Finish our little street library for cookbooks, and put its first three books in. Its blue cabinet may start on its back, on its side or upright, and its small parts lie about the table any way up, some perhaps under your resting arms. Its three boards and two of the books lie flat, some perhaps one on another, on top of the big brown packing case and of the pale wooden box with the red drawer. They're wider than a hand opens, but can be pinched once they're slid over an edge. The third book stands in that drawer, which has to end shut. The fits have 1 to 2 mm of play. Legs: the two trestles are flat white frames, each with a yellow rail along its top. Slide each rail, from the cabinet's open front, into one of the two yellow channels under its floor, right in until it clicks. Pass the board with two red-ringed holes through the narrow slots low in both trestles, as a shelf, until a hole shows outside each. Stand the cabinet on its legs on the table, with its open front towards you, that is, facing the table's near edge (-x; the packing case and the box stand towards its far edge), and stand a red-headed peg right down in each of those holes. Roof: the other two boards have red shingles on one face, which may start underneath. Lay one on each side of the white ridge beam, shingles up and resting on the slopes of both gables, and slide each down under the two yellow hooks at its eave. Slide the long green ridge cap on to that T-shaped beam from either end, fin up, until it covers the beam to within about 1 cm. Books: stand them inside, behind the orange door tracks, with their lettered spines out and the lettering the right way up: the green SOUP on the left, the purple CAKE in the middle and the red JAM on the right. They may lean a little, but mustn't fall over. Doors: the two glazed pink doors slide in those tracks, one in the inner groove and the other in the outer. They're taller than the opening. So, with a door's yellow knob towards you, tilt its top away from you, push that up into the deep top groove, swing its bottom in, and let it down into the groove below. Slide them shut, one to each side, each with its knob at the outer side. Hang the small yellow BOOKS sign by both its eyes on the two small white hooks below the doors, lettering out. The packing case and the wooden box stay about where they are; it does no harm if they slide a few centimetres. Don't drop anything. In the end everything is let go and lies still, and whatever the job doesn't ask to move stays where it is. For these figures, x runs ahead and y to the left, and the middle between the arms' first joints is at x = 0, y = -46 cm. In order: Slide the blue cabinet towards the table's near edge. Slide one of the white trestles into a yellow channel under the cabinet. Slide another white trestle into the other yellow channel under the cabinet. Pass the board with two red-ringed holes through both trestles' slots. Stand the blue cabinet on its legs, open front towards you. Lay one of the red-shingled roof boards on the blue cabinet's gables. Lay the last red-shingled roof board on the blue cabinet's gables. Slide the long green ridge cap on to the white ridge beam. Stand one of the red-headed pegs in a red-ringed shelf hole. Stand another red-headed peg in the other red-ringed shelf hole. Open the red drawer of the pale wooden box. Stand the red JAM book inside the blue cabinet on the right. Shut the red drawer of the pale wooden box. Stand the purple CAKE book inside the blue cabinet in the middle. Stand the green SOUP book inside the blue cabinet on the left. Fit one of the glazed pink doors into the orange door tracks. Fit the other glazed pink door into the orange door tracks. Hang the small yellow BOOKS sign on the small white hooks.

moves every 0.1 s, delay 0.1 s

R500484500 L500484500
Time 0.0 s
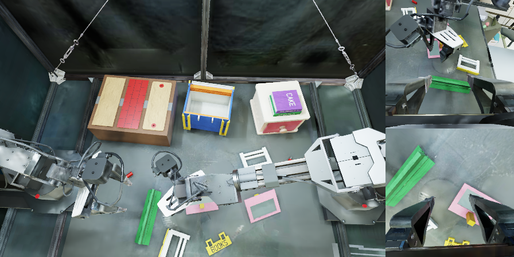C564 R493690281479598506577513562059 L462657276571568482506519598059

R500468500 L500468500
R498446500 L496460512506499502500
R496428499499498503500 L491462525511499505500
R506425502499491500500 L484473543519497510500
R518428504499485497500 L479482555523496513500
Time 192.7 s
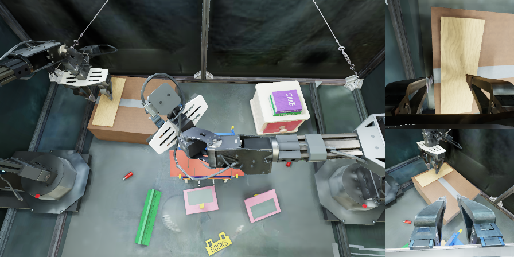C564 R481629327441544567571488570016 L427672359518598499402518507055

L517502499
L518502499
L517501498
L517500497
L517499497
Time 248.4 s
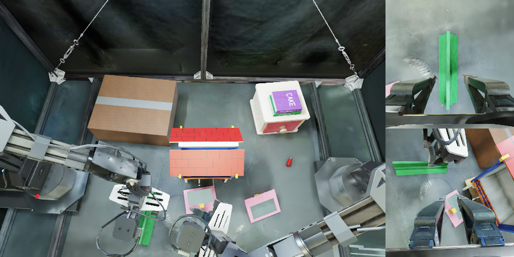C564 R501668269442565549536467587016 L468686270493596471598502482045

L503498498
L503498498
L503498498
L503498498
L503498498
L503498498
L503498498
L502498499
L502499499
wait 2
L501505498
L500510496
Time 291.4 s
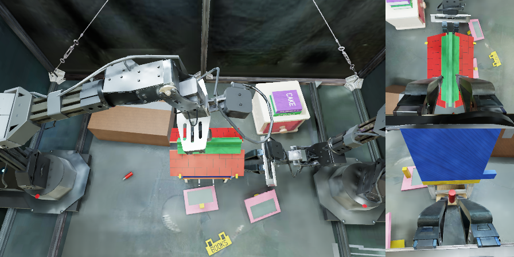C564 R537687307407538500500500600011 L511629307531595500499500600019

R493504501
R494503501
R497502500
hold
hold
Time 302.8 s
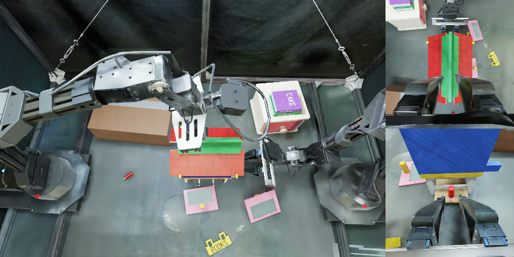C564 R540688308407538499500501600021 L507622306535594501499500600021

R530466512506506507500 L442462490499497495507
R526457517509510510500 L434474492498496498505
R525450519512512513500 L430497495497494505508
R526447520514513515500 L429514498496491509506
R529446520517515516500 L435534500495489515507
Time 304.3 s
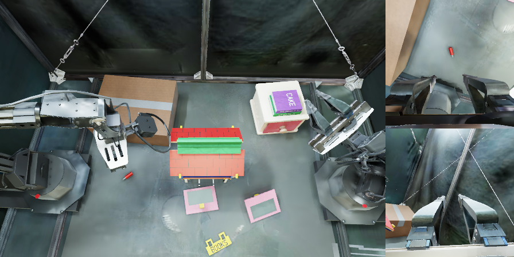C564 R572610329436447555576466556021 L448666302484598490458502591044

R463466514487511506500 L501577488498496509500
R444485501483508498500 L501551491499498505500
R434498491482506492500 L498525494500499504500
R429511476483502487500 L495508497
R430519467484500484500 L495505497
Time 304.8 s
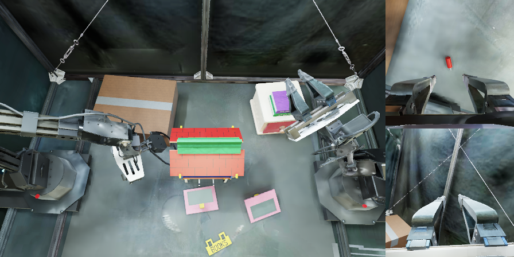C564 R554603331444458571583473550021 L450684300478597488455501589044

R435524458487497483500 L495504498
R439526452489496483500 L495504498
R444529447491495484500 L495504498
R448530443492494484500 L495504498
R453532441493493484500 L495504498
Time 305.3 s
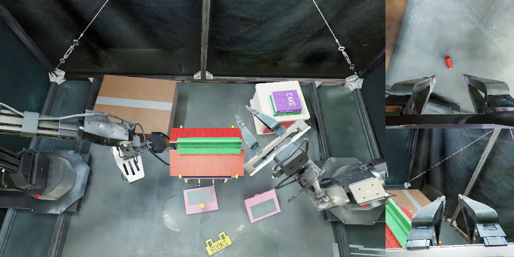C564 R528615314435487575573460556021 L450684300478597488454500589044

R455533440494492484500 L495504498
R458536439495492484500 L496503499
R461538439495492485500 L496503499
R462540440496491486500 L497502499
R463542441496491486500 L497502499
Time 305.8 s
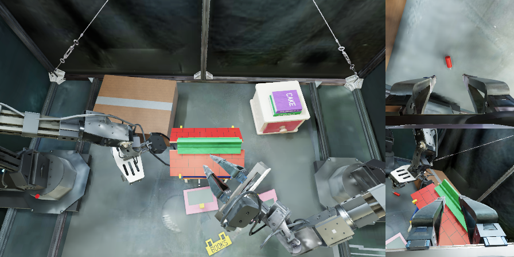C564 R511632291429511569555447565021 L449685300477597488454500589044

R463545445496491487500 L497503499
R462547448497491488500 L497503499
R458549460497492489500 L497502499
R454551469497492490500 L497502499
R451549492496494493500 L497502499
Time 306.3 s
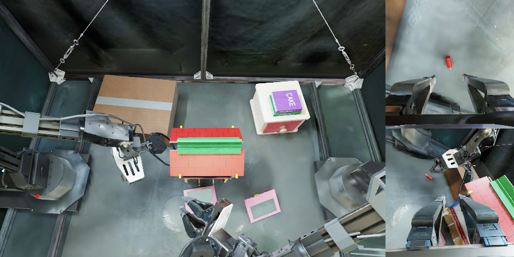C564 R493659271426531559531438572021 L449685300477597488454500589044

R448547511496496495500 L497502499
R463525515497499499500 L497502499
R480506507 L497502499
R491493495499498503500 L498502499
R494490491499498503500 L498501499
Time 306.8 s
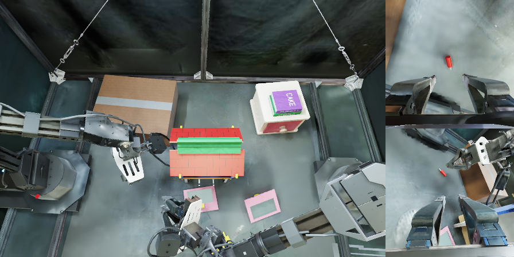C564 R482673277427538557526438574021 L449685300477597488454500589044

R494490492498498503500
R495491492498498503500
R495491492498499503500
R495490493498499503500
R495490493499499503500
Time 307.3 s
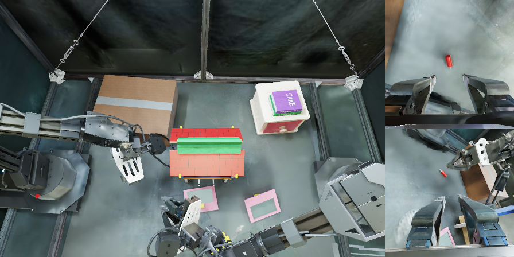C564 R481673276427537557526438574021 L448685299476596488455500589044

R496491493499499502500
R495490493498499503500
R495490492498499503500
R495490493498499503500
R495490493498498503500
R495491493498498503500
R496491493498499503500
R496491494498499503500
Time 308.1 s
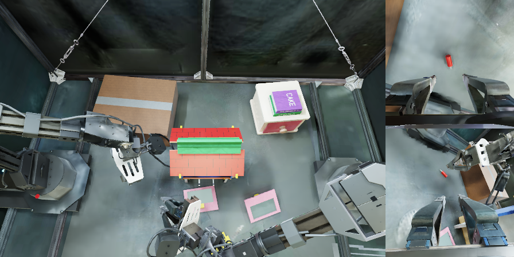C564 R481673276427538557525438574021 L448685299476596488455499589044

R496491494498499503500
R496491494498499503500
R496491494498499503500
R496491494498499503500
R497491494
R497492495
R498492495
R498493496
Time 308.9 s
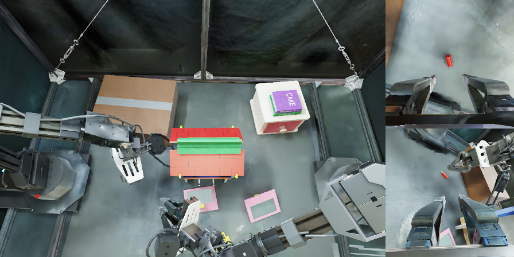C564 R480672276426537556526439575021 L448685299476596488455499589044

R498493497
R498493497 L501503500
R499494497 L500506500
R499494497 L500509501
R499494497 L499510500
R499494497 L499510500
R499494497 L500509500
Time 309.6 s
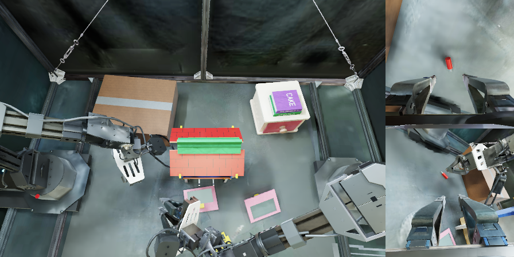C564 R480672275426537556526439575021 L448688299476596488454499589044

R499494497 L500509500
R499495498 L499510501
R499496499 L499510501
R499497500 L499510501
L498510500499501500500
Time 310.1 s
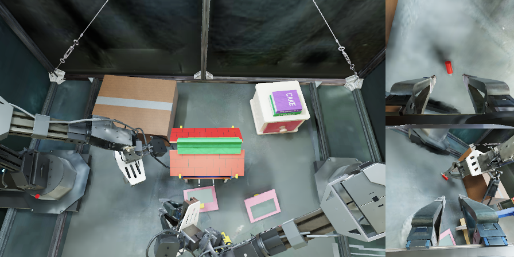C564 R480671275425537555526440575021 L448691300476596489454499589044

L498510500
L499510501
L499509501
L499510501
L498510501
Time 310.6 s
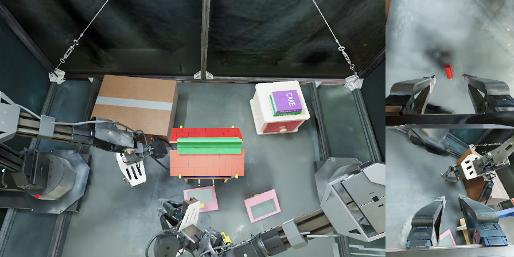C564 R480671275425537555526440575021 L448695299477597488455500589044

L499507501
L499507501
L499507501
L499508501
L498509501
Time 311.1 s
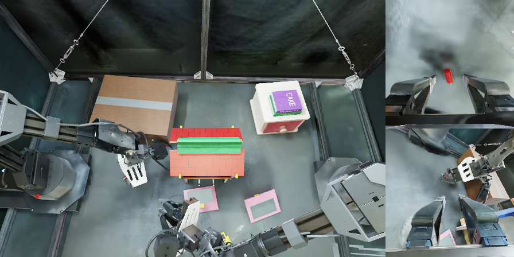C564 R480671275425537555526440575021 L448698299477597488455500589044

L498506501
L499503501
L500500500
hold
L500499500
hold
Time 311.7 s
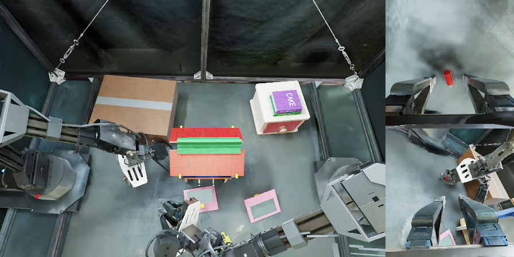C564 R480671275425537555526440575021 L448699299476596488455500589044

hold
hold
hold
L501500501500500499460
L501499501500500499460
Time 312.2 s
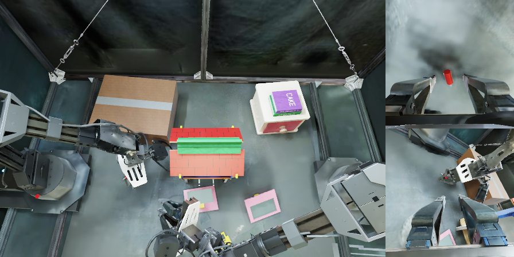C564 R480671275425537555526440575021 L448699299476596488455500589031

L501499501500500499469
L501499501500500499488
L501499501500500499489
L501499501500500499489
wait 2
R506511495498502497500 L500486501
R512522490495504495500 L500473501
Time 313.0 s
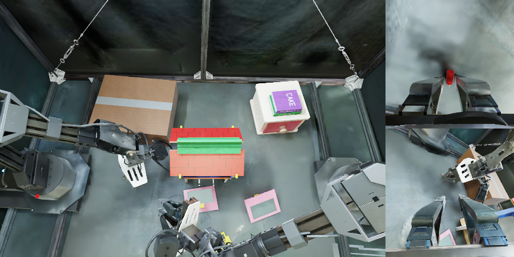C564 R480671275426537556526440575021 L448698299477596488455500589011

R520538483492506491500 L505476504505502490490
R524552477491506488500 L512486507509504479490
R518541484494504491500 L518495507511507472490
R510525492498502494500 L522499504511509469490
R504513500 L526498501509510467490
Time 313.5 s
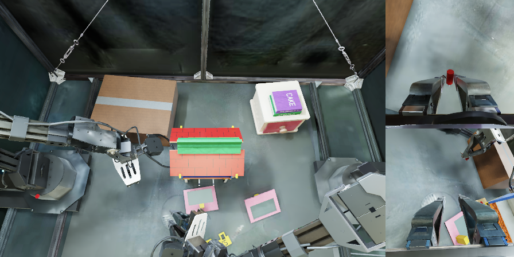C564 R487682268434550556527446580021 L454691302507600499462503592011

R502510501 L529494500509511467490
R502509501 L531489498508512467490
R501509501 L532485496508513467490
R502510502 L533481494508513466490
R502510501 L533478493508513466490
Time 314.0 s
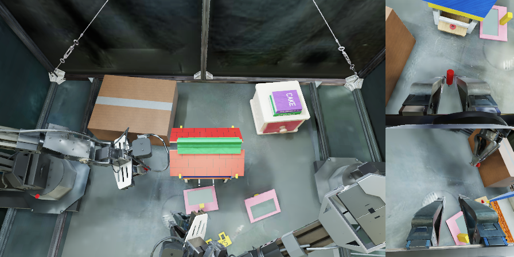C564 R487682268435550556527446580021 L467686302552585505478508597011

R502509501 L530477492508512468490
R502509501 L528477492507512469490
R502509501 L526479493507510472490
R502509501 L523484496506509474490
R502509501 L520494502505506478490
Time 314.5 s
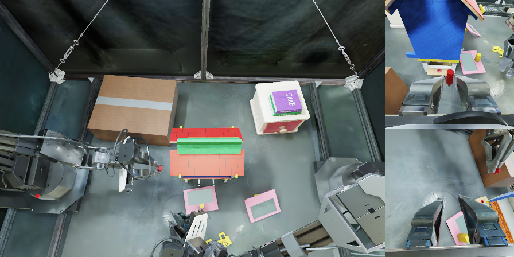C564 R487683268435550556527446580021 L480675299586551500498503600011

R501508501 L518501507504504481490
R501506500 L514514511503501487490
R501503501 L511523514501499490490
L507532517499498494490
L506535520499497496490
